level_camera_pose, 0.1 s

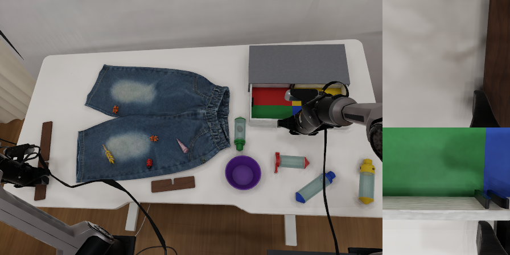R 212 821 355, 1 98 20, 100 1 -9, 22. L -619 843 231, -1 100 0, 99 1 14, 35. Camera 856, -13 90 42, 99 14 0
R553705339501598520600501491022 L345711308499600500599501514035

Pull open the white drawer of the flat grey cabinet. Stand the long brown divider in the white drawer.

R553706335502598519600500490000 L345711308499600500599501514000
